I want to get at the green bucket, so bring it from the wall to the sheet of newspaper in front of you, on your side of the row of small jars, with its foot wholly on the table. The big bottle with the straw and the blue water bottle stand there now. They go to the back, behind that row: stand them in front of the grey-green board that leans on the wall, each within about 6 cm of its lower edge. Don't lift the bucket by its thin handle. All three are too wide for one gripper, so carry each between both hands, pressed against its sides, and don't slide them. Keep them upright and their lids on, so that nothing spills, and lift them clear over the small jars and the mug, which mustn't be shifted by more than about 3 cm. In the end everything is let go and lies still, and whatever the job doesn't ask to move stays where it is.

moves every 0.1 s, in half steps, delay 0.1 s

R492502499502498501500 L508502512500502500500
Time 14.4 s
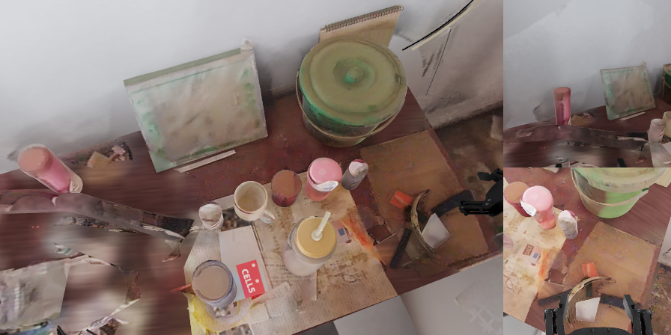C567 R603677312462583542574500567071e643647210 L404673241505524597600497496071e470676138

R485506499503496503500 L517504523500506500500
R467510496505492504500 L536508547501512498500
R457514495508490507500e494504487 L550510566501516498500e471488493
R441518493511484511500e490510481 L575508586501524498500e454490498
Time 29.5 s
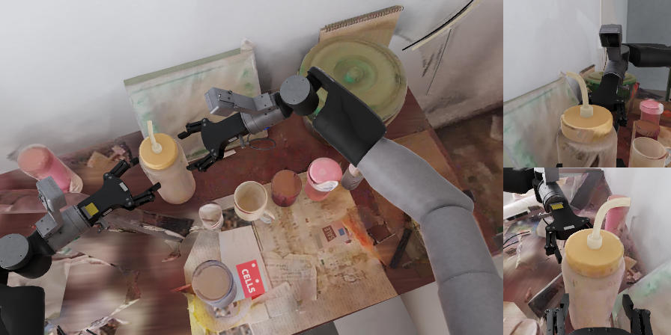C567 R465688336413541472470500595069e579661298 L446689325574514566567500426070e414670202

hold
hold
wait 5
R504502495 L501500496503500499500
R507502492 L501502492503498497500
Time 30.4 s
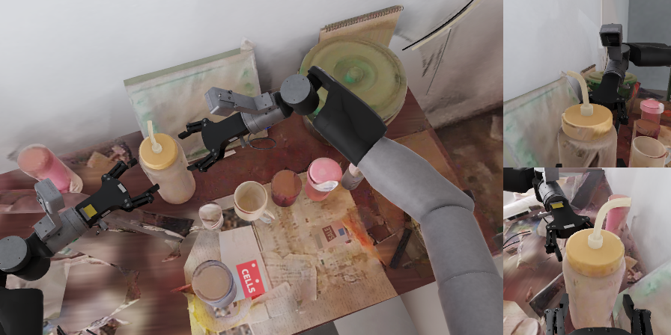C567 R464688335413541472469500595069e580661297 L446688325574513566567501426070e414671200

R515504482500504500500 L503506480505494491500
R522504474499506497500 L505508470509494486500
R535508458500504496500 L506514451512492485500
R541508447500504496500 L506514438516488485500
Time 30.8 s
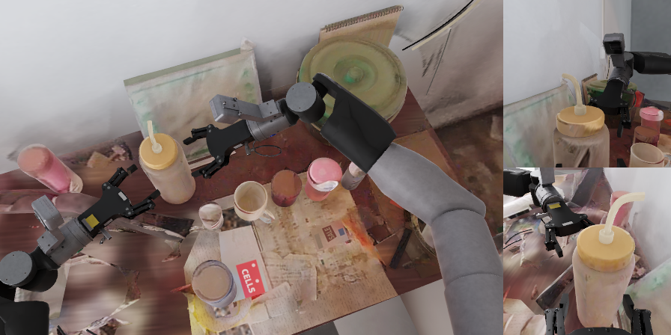C567 R469689331413543475472501596069e588663295 L446688319571502571571501429070e415672193

R546512434500504496494 L511518419516486485493
R548512428500504494494 L513520409515486484493
R546512423501502492500 L517520402511486489500
R544512422501502492500 L520518401509486493500e517484408
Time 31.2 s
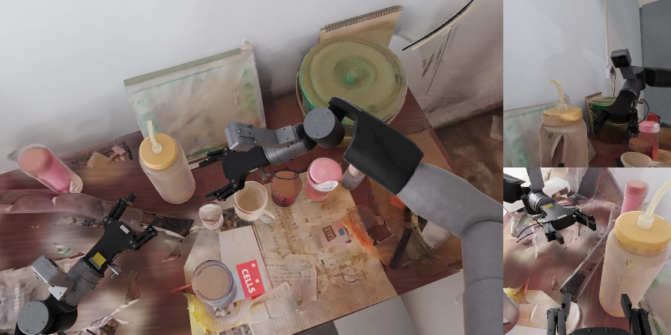C567 R478691317415547478475501597064e602665290 L448690303561485578579502438064e417671177

R542512422500500494500 L524514400506488496500e518476413
R542512422501498492500 L526514401505488498500
R539510425503500493500e546508462 L534514404503490499500
R534506425502500494500e542510462 L538516410498490499500
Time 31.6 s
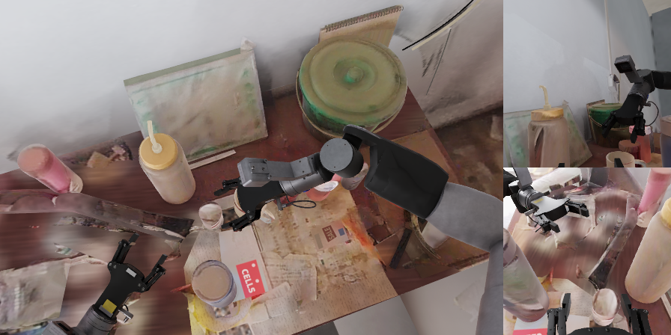C567 R486693301418553479476501597064e614664283 L453691281552479583585504447064e419663160

R531508428500498494500 L542512417496492500500
R530508432500498494500 L543512424496494500500
R529506434502500494500 L549512426496494499500e540482440
R530508430 L553512428494494498500e556490431
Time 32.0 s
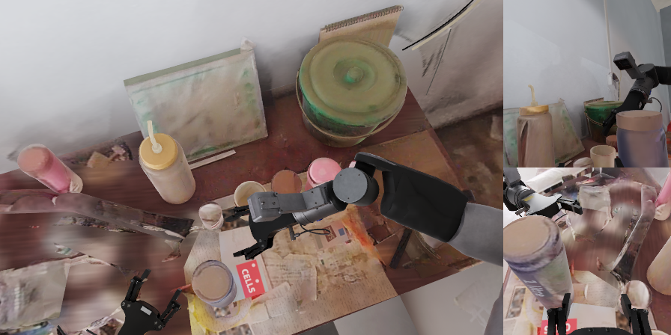C567 R491695289420556480476501597064e621664278 L461693268549481585587505451064e422656150

R530506430501500496500 L552512434493490497500
R532506431502500494500 L557512440493492497500
R525504445e525496473 L547508455493494495500
R517504459501500498500e517502477 L535506468495496496500e550498463
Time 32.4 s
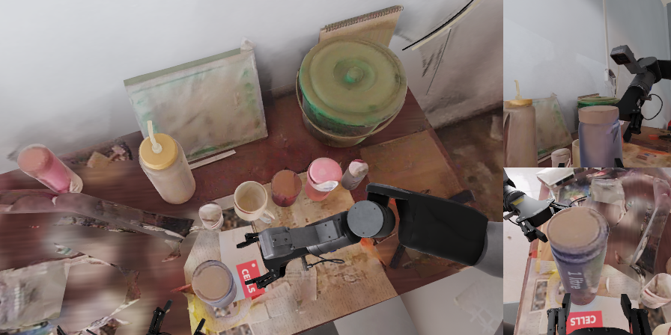C567 R497696277422559481476500597064e627661273 L472694256544484588589501455064e432655140

R508502478 L519504484e536502477
R504500491 L504502495
hold
hold
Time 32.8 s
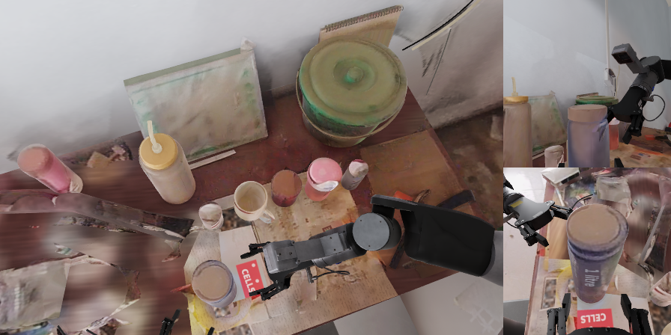C567 R498696274422559481476500597064e628662271 L474695254544484589590500456064e437655137

hold
R491498496 L507500511
R479498494 L512500524
R469494491 L516498532
R467492492 L516498536
R470494495 L516496532
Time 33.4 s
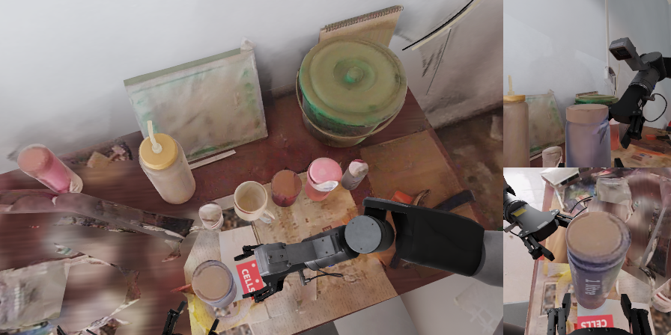C567 R493695273422560481476500597064e624666272 L477696260544485589590500456064e438659138

R474494497 L514494526
R481496493 L512496519
R485494490499500502500 L510496514
R491496490499498504485 L508498507500502500486
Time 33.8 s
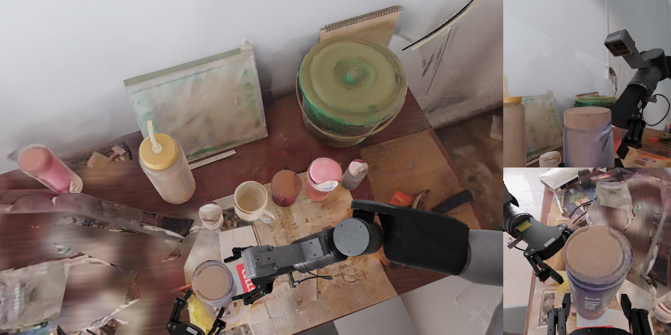C567 R489695272422559481477500597064e620669274 L479695264544485589590500456064e440663139

R495496492499498502485 L506498502500502500486
R498500493498498499491 L504498501502500501491e510506497
R498500493498498499492 L506498500502502501495e511506498
R496494492497498501493 L506492500501502498495
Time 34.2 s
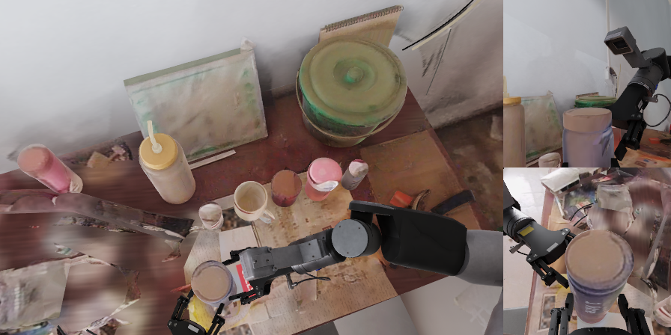C567 R489694271421559481476500597057e619670274 L479695265544485589590500456055e440663139

R496488492497498501493 L506488500
R496476492 L506474502502502501506
R496464494 L503462503
R494458498 L502456507
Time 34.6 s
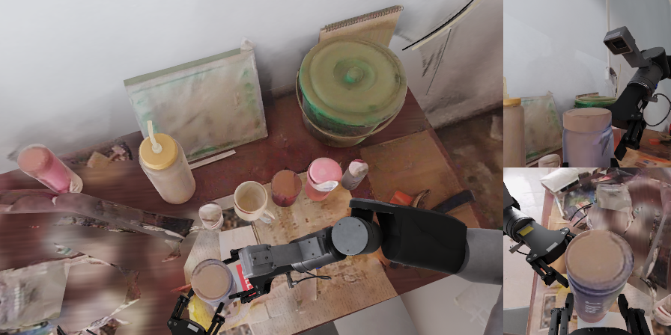C567 R489690272422559481477501597057e618669276 L479691265544485589590500455054e440662138

R493458502500498504490 L503456510
R492464504 L502464511
R493472502 L503470510503502499500
R495482496 L502480505
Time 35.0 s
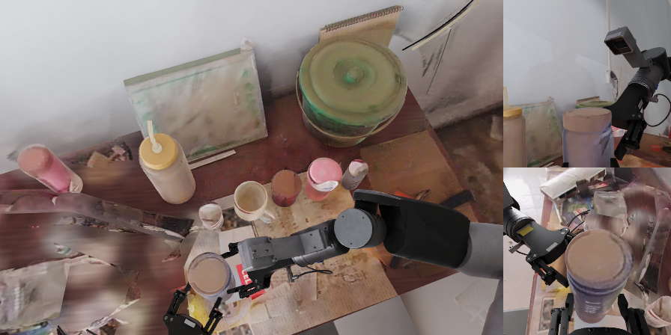C567 R488685274421559481477500597056e617669277 L478686267544485589590500456054e438660138

R496490492499498504504 L504488501
R497494490 L506492500
R497494490497498501490 L506492500
R497494490 L506492500
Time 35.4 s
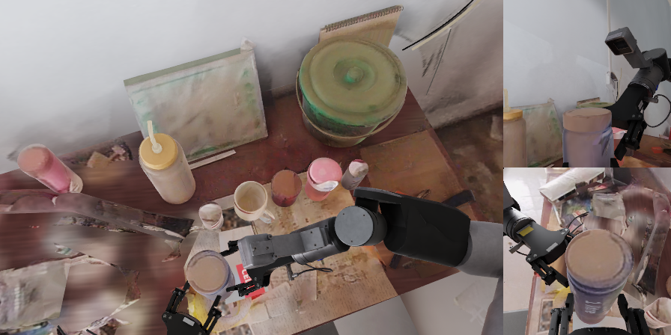C567 R488685274421558481477500597056e617669277 L478686267544485589590500456054e438660138

R497494490499498502504 L504492500
R497494490 L505492498
R497496490 L505492498
R497496490 L506494500
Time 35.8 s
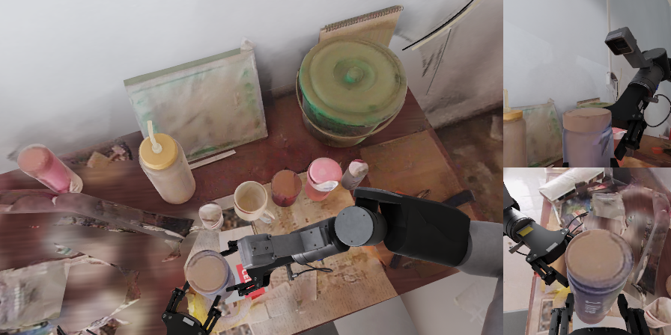C567 R488685274421558482477500597056e617669278 L478685267544485589590500456053e437660139

R496496492 L506494500
R497496490 L506494500
R497496490 L507494498
R497496490 L507494498
R494486498 L504484506503504499500
R493474506497500503500 L503472516
R489454528498502506500 L499452536506506500500
R488442544497502507500 L497440552507508498500
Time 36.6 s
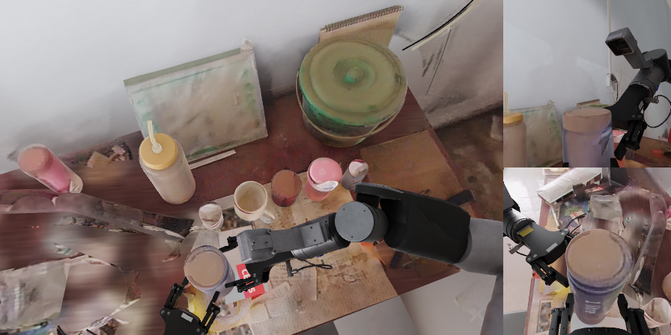C567 R487679279420557483479500598056e616668279 L477680273545483588589499454053e434662143

R499426553498506512500 L508422563509512499500
R514418554497508514500 L523414564509514499500
R526422550498508512500 L535416560506514500500
R532426546498508510500 L541420556504512501500
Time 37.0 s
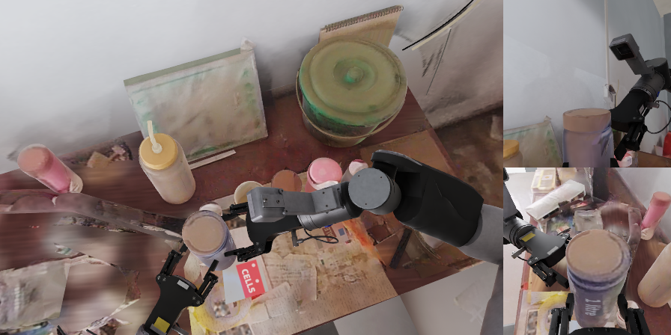C567 R491665292415551488487500599055e617664281 L480666286551481584585499448053e429669153

R523442547499504508500e522466504 L533436555501510503500e492550561
R512458549500502506500e511470511 L524452556501508503500e497552565
R503472555 L514466561499506502500
R497478559499500504500 L508472565499506502500
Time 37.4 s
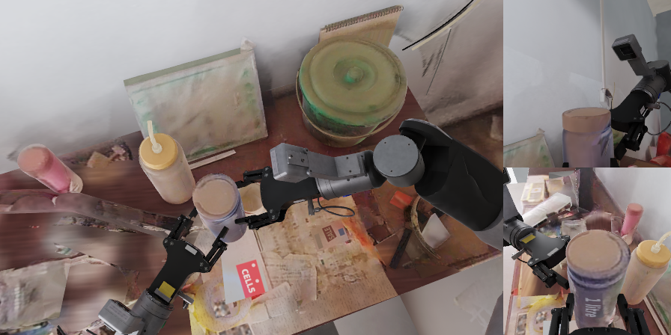C567 R494658302413549491490500599055e619659282 L483659297555484582583500445053e427677164

R491484565 L503478572497504503500
R489488569 L504482576494504504500
R489492575503498499500 L505490583491502507500
R490496579 L506494586490502509500
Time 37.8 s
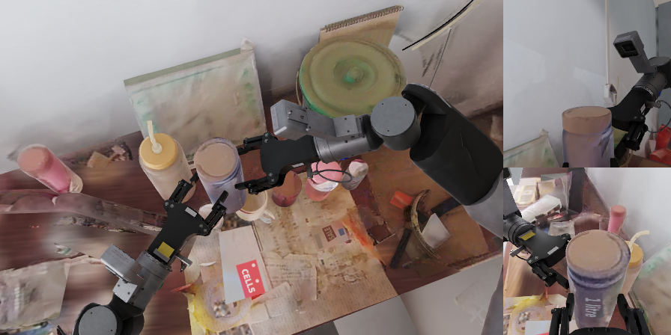C567 R493657318413549492490499600055e614656287 L483658313556492583583500444053e426683182

R496508580501494496500 L513504586486500510500
R502522580501492492500 L522518585482498513500e515516602
R507542573502492490500 L529538577479496516500e523514592
R509556567502490490500e461490524 L531552571477496515500
